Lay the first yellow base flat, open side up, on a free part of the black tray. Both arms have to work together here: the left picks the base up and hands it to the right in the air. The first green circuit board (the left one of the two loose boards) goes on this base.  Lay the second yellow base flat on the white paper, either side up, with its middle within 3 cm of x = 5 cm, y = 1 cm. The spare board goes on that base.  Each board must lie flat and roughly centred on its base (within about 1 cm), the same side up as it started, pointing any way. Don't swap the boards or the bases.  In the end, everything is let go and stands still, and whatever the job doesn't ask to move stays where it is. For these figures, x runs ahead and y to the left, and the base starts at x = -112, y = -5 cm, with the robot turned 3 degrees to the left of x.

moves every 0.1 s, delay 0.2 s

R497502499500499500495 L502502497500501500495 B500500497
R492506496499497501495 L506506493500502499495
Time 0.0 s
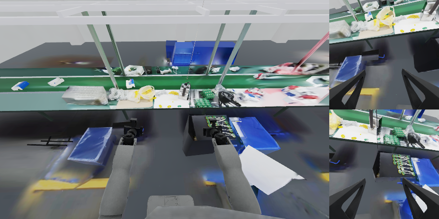C549 R593680363510562578599484500089e585648212 L442679362490561578599516500089e453648210 E500549

R487511492499494501495 L510512484500504499495
R482514489499491501495 L514518476500506499495
R479519485498489501495 L518523469499507499495
R478520483498489501495 L518524467499508499495
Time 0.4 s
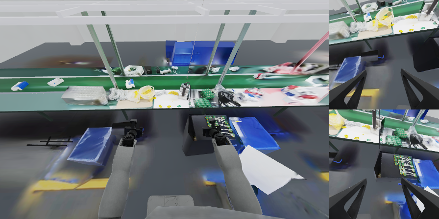C549 R588682361501562578598485510080e588647210 L445682357495561579599515495080e451647205 E500549

R481518485499490500495 L517521470499507499495
R480518485499490501495 L516520471500507499495
R478519485498488501495 L518521471500508499495
R478521484498488500495 L519522469500508499495
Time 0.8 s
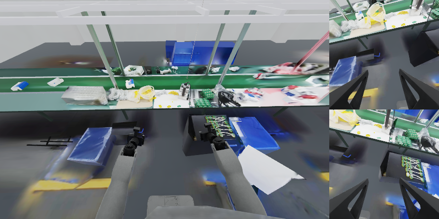C549 R580686357490562578596487523073e593646206 L451689348502561579598514487074e449646196 E500549

R488515489498493500495 L511516477499505499495
R487515488498493500495 L511516477499505499495
R479517486499490501495 L516517475500507499495
R477520484498488501495 L519520471500508499495
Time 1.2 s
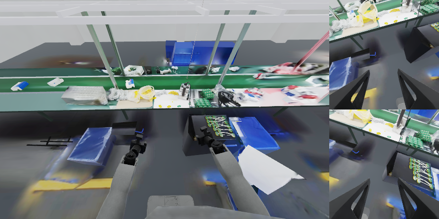C549 R573691352479563575593488536065e598645204 L456696338509561579597513478067e446644188 E500549

R487516488498493500495 L512517476499505499495
R488515489499493499500 L511518476499505499495
R481516487499490500500 L516518474499507499500
R477520484498488500500 L519520470499508499500
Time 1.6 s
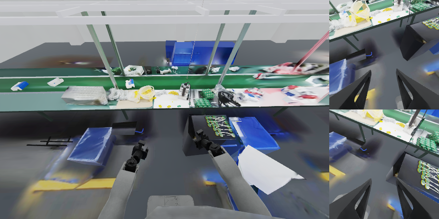C549 R566696348469563571587489548058e601644204 L461702330517560578595512470059e444642182 E500549

R487515490498492500500 L513515477499505499500
R488514491498492500500 L511518476499505499500
R482514491499490500500 L515518474500507499500
R479517488499489500500 L518521470500508499500
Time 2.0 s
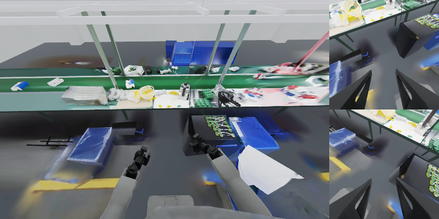C549 R558702342458564564580492560058e604643204 L467708322524560576592511462058e442640178 E500549

R485513490499493500500 L512516477499505499500
R486513490499493499500 L512517475498505499500
R481516488498490500500 L516517474499506499500
R479518487498488500500 L518520470500508499500
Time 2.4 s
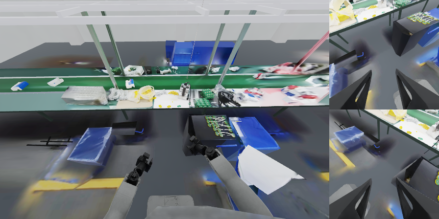C549 R551706339450565558571492570058e606643206 L472715313531560574589510455058e440638174 E500549

R487512492499492500500 L513515478499505499500
R487512492499492500500 L511517476498505499500
R481516489499490500500 L515517474499506499500
R478519487499488499500 L518519470500508499500
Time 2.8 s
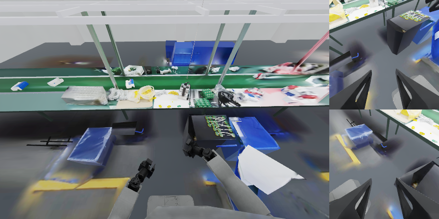C549 R544711334442565549561494579058e607642209 L477721305537560571585509448058e439637172 E500549

R485512492499493499500 L512514479499505499500
R484512492499492500500 L511514478499505499500
R477517487498488500500 L513515477500506499500
R477517488498488499500 L513514478500506499500
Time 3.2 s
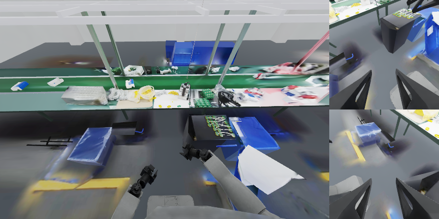C549 R537716330436566540550495587058e607642213 L482727297543559568580509441058e438636170 E500549

R476516488498488500500 L512514480498504499500
R474517487499487500500 L510510483499504499500
R478515491499490500500 L510508485500504499500
R477512491499491500500 L508506488
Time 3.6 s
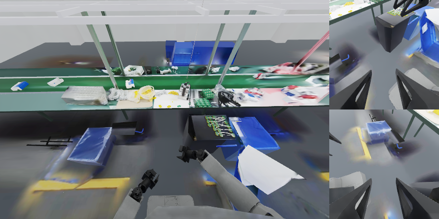C549 R529723324431568526532497595058e606643218 L486731291548559565576508436058e437636169 E500549

R479511491499492500500 L505505491
R482510492499493500500 L505503493
R486507495499495500500 L505502494
R488506496499496500500 L504501495
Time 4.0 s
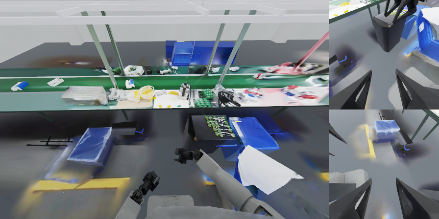C549 R522727320428568517521498598058e604643222 L488733288550559564575508434058e437636169 E500549

R488506496500496500500 L504501495
R488506495500496500500 L503501496
R489506494499496500500 L503500497
R490505495499497500500 L502500498
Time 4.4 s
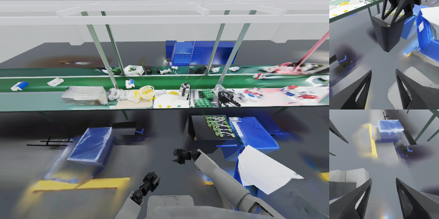C549 R519729319428568513516499599058e602643225 L488733287550559563575508434058e437635169 E500549

R491504496500497500500 L502500498
R490505495 L502500498
R492504496 L502500498
R494503497 L502500499
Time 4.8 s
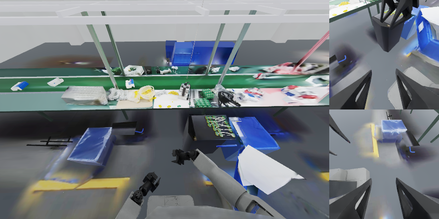C549 R517731318428568510512499599058e601644226 L488734287550559563575508434058e437635169 E500549

R495501498
R496502498
R496501498
R496501498
R497501499
R497501498
R497501498
R497501498
R497501498
R497501498
R497501499
R498501499
hold
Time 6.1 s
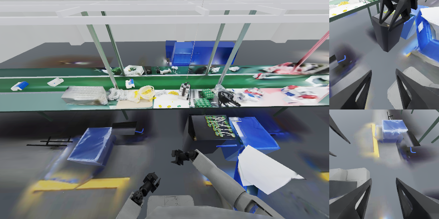C549 R516731317427568509512499599058e600644226 L488734286550559563575508434058e437635169 E500549

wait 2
B505502499
B509504497
B514505495
B517506495
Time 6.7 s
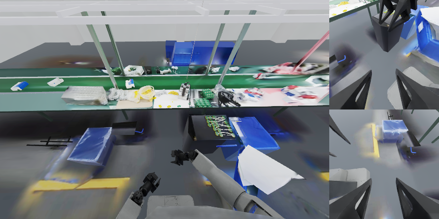C549 R516731317428568509512499599058e600644227 L488734287550559563574508434058e437635170 E500549

B518507494
B519507494
B519507495
B519507494
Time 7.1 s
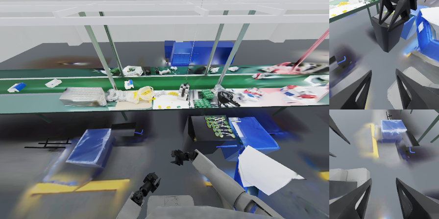C549 R510736317428568510513499599058e593648226 L482738287551559563574507433058e430640169 E500549

B519507494
B518507495
B518507495
B518507494
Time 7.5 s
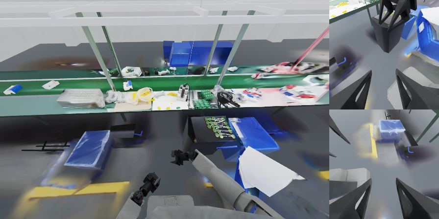C549 R513736318428568510512499599058e596649226 L485739287551559563574507433058e433640169 E500549

B519507494
B519507494
B519507495
B519507495
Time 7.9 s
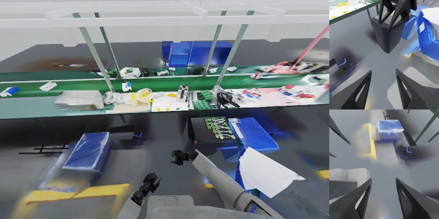C549 R512736315428568509512499599058e596649224 L485738284551559563574507433058e433640166 E500549

B518507495
B518507494
B518507494
B518507495
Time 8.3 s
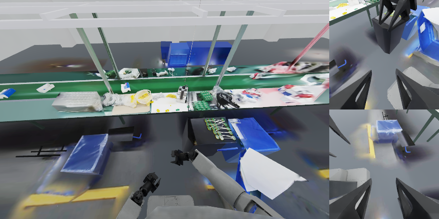C548 R513736317427568509512499599058e597649226 L486738286550559563575507434058e435640168 E500549

B519507495
B519507495
B519507495
B519507494
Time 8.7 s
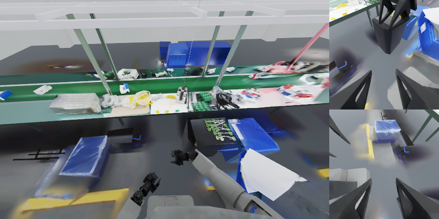C550 R515738317428568510513499599058e598651225 L487740286551559563574507433058e435642169 E500549

B519507494
B518507494
B518507494
B518507495
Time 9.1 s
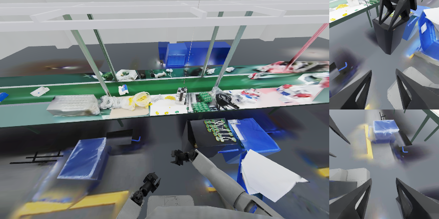C549 R513735317428568510513499599058e595648225 L485738287551559562573507433058e432639170 E500549

B518507495
B519507495
B519507495
B519507494
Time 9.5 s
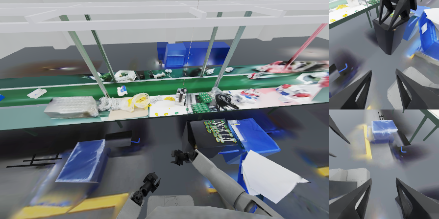C549 R509735318428568510513499599058e592647225 L482737287551559562573507433058e429639170 E500549

B519507494
B518507494
B518507495
B518507495
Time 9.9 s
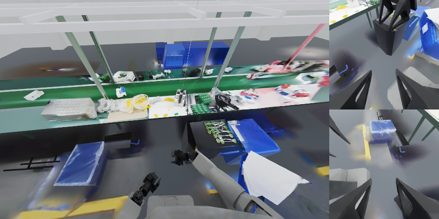C549 R513735317428568509512499599058e597648226 L485738287550559563574507434058e434639169 E500549

B518507495
B519507494
B519507494
B519507494
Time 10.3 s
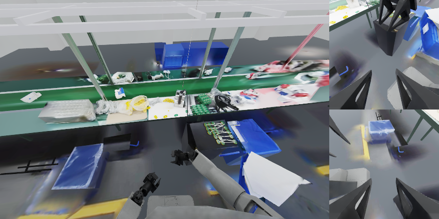C549 R511734316428568511514499599058e594647224 L483736286552559562573507432058e430638169 E500549

B519507494
B518507495
B518507495
B518507495
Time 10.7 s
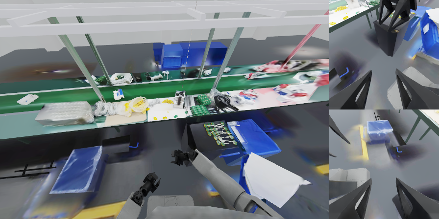C549 R518740316428568510513499599058e601652225 L490742286551559563574507433058e438644168 E500549

B518507494
B519507494
B519507495
B519507495
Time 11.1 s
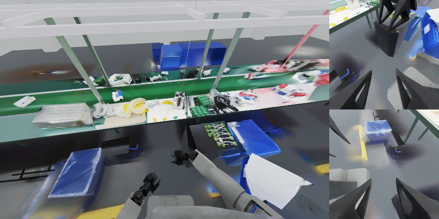C549 R512737318428568510513499599058e595650226 L485740287551559563574507433058e432641170 E500549

B519507495
B518507494
B518508494
B518508494
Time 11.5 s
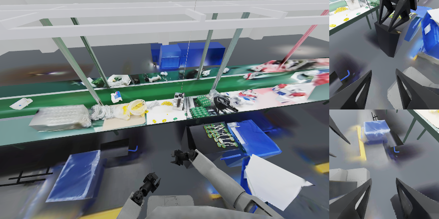C549 R514735320427568508510499599058e599648230 L487738289550559564575507435058e438640170 E500549

B518507494
B519507495
B519507495
B519507495
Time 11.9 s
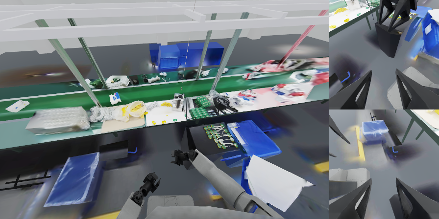C550 R516740314428568510513499599058e599652222 L488742283551559563574507433058e436644166 E500549

B518507495
B518507494
B518507494
B518507495
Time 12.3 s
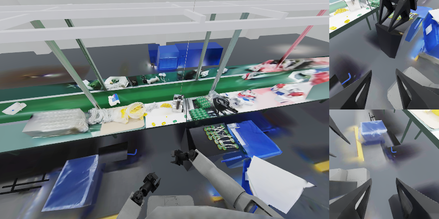C549 R511738318428568510513499599058e594651226 L484740287551559563574507433058e431642170 E500549

B518507495
B519507495
B519507494
B519508494
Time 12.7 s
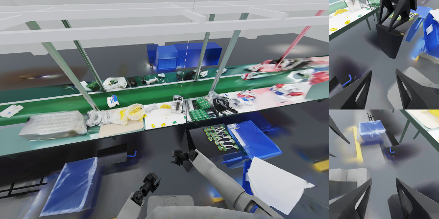C550 R514737317427568509511499599058e598650227 L487740286550559564575507434058e436642168 E500549

B519508494
B518508494
B518507495
B518507495
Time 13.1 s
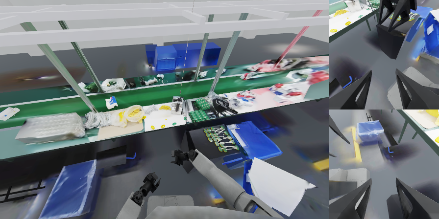C549 R509734318428568509512499599058e593647227 L481737288551559563574507433058e430638170 E500549

B518507495
B518507495
B518507494
B519507494
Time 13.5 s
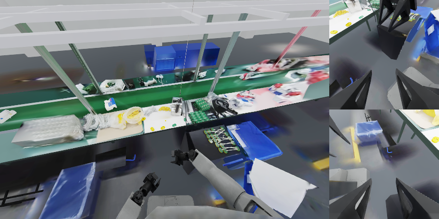C549 R512738319428568510513499599058e595650227 L484740289551559563574507433058e432642171 E500549

B519507494
B519507495
B519507495
B518507495
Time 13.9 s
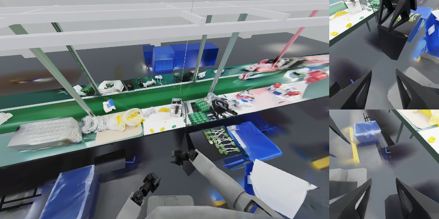C549 R514735317427568508511499599058e599648227 L487738286550559564575507434058e437639167 E500549

B518507494
B518507494
B518507494
B518508495
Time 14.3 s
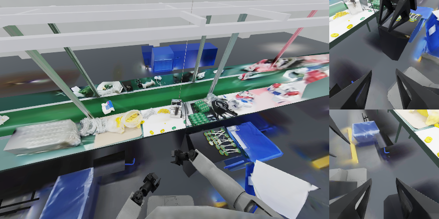C549 R513736317428568510513499599058e596649225 L485739287551559563574507433058e432641170 E500549

B518508495
B518508495
B519507494
B519507494
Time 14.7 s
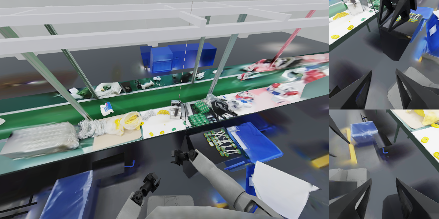C549 R512739320428568510513499599058e595652228 L484741289551559563574507433058e432643172 E500549

B519507494
B518507495
B518507495
B518507495
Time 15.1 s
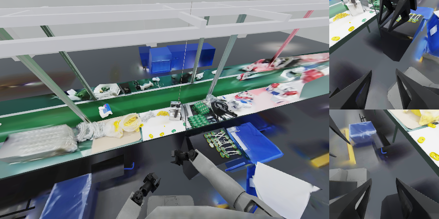C549 R510735317428568510514499599058e592647225 L482737287551559562573507432058e429639170 E500549

B518507494
B518507494
B518507494
B518507495
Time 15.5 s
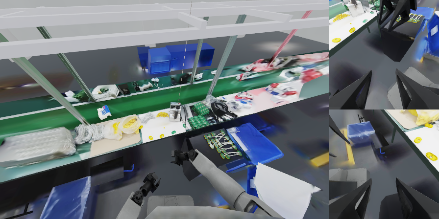C550 R513736316428568510512499599058e597649225 L486738286551559563574507433058e434640168 E500549

B518507495
B519508495
B519508494
B519508494
